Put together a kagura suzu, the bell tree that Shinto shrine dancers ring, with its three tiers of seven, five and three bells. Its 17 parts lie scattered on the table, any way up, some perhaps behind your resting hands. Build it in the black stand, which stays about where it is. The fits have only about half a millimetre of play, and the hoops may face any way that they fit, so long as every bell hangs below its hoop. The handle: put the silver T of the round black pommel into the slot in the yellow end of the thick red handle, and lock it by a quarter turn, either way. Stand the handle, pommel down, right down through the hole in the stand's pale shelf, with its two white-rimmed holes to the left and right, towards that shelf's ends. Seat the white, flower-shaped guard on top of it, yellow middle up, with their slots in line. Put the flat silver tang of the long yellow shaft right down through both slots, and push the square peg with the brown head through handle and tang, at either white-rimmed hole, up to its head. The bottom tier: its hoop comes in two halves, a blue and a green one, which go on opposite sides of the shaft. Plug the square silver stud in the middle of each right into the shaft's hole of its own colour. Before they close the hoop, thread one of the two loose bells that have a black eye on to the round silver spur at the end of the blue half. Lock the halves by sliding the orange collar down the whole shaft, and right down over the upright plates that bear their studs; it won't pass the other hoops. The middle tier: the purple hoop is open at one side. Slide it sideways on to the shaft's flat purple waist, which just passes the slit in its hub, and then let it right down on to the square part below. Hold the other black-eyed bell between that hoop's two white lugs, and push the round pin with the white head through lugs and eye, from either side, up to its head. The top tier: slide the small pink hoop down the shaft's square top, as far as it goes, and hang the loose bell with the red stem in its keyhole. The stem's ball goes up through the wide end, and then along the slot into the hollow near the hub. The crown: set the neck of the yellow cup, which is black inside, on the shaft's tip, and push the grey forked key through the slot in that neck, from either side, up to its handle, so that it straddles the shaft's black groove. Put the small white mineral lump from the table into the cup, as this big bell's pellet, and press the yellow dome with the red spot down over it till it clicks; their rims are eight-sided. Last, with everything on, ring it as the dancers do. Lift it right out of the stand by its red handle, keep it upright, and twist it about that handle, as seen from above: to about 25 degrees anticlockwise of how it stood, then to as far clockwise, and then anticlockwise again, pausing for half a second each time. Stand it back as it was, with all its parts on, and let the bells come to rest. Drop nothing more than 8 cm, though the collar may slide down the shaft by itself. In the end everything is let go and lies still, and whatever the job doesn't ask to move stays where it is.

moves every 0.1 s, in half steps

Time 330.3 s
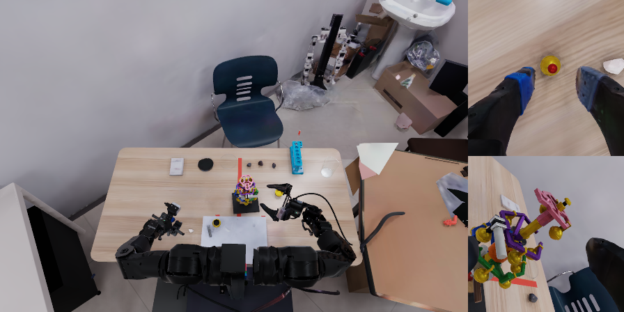C558 R523754361409498542528423557079e581729294 L430803349524587543587501450033e415718291

L502512511
L502508508
L500504504501500502468
L499502503501500502468
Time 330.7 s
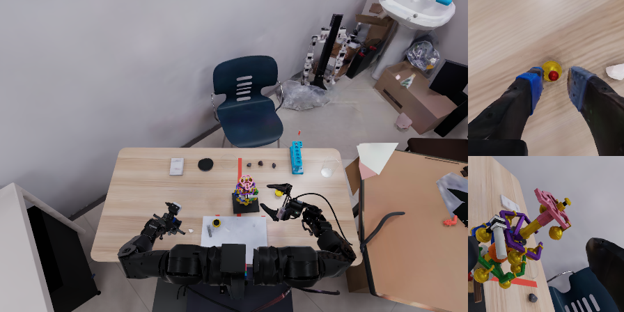C558 R523754361409498542528423557079e581729294 L431804350524587543587501450013e416720292

L499500503501500502482
L499500503500500500494
L498500501500500500494
L498500501500500500494
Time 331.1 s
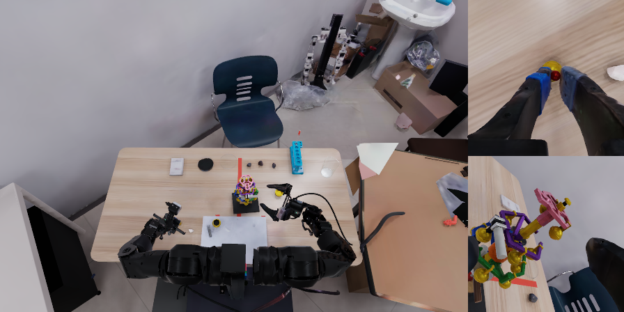C558 R523754361409498542528423557079e581729294 L431804351524587543587501450007e416720292

hold
hold
R498504492494506501465 L499482498
R497508483486510504465 L500466496
R495510475483510506477 L501456497
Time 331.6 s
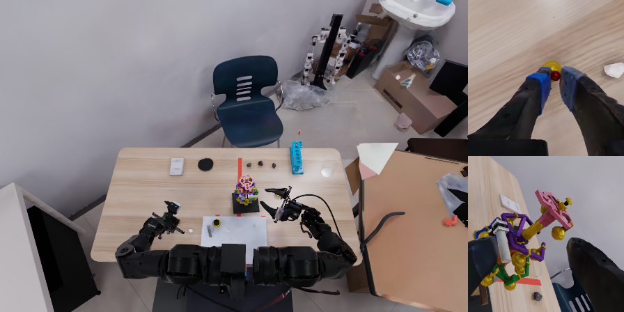C558 R522755360411498546532427560047e581729292 L430801351523587543586502450007e414717291

R497514476481510504495 L503456498
R495512473478512506500 L503472498
R492514467473516509500 L502490499
R488518461469518511500 L502502496
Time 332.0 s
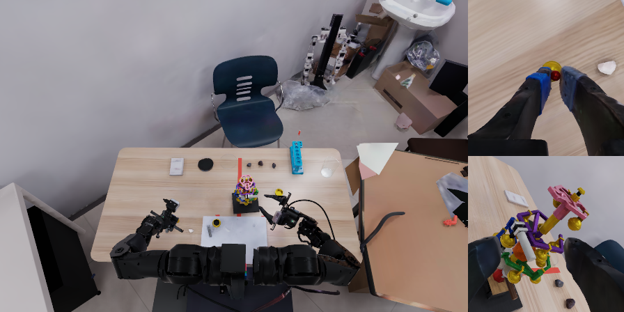C558 R520757355416502555543440567045e583728286 L430796351523587543586502449007e413713290

R489518458468518512500 L502500496
R490516460467518511500
R491516461468518510500 L502500496
R488516461469518511500
